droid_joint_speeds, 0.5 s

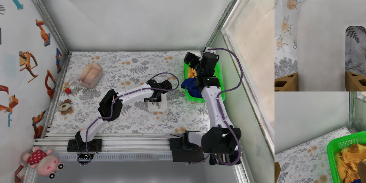R joints -4 70 65 -15 5 18, 404 -346 316, 92 -15 -36, -26 -93 -26, 93. L joints -61 136 120 -65 -19 -59, 290 -106 61, 33 2 -94, 0 -100 -2, 53. Camera -164 -1 952, 49 -1 -87, -1 -100 1

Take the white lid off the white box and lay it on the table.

[0.00, 0.00, 0.00, 0.00, 0.00, 0.00, 0.00, 0.00, 0.01, -0.09, 0.10, 0.00, 0.01, 0.58]
